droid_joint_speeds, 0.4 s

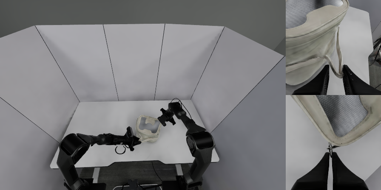R joints 10 104 -79 2 59 -116, 382 -234 138, 17 8 -98, 81 55 19, 3. L joints -34 106 -41 67 -42 -43, 245 -28 91, 13 -85 -51, -95 -26 20, 21. Camera -89 -34 904, 70 -3 -71, -3 -100 1

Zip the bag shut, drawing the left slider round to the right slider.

[0.01, -0.03, 0.03, -0.02, 0.09, -0.09, 0.83, 0.04, -0.01, -0.03, 0.00, 0.08, -0.07, 0.92]
